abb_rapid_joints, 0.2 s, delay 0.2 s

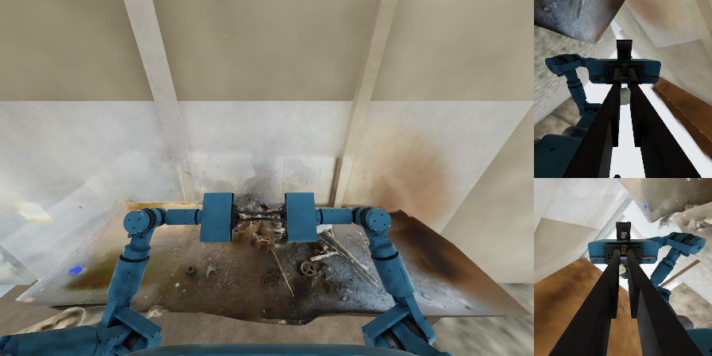R joints 136 -99 69 93 79 -70 -81, 441 15 341, 0 100 0, -71 0 -70, 9. L joints -114 -95 111 -118 -76 74 -100, 438 39 343, 0 -100 1, 71 1 70, 9. Torso joints 330. Base. Camera 53 2 697, 87 0 -49, 0 -100 0
T_ROB_R: MoveAbsJ [136.3,-99.3,68.7,93.4,78.7,-69.8,-81.2], vmax, fine, tool0;
T_ROB_R: g_MoveTo 8.5;
T_ROB_L: MoveAbsJ [-114.5,-94.5,110.6,-117.8,-76.0,73.6,-100.2], vmax, fine, tool0;
T_ROB_L: g_MoveTo 9.3;
Set_torso [330.0];
Set_base [0.0,0.0,0.0];

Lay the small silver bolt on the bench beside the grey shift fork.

T_ROB_R: MoveAbsJ [136.3,-99.3,68.7,93.4,78.8,-69.8,-81.3], vmax, fine, tool0;
T_ROB_R: g_MoveTo 26.3;
T_ROB_L: g_MoveTo 2.1;
